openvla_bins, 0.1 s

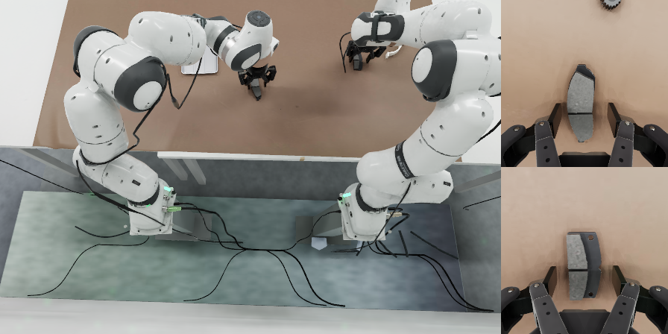R 442 -436 1235, -2 28 96, 100 5 0, 67. L 25 -323 1198, 0 30 95, 99 -15 5, 62. Camera 1069, 1 -29 -96

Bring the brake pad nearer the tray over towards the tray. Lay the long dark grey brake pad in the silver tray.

128 128 128 128 129 128 75 128 128 128 129 128 127 60
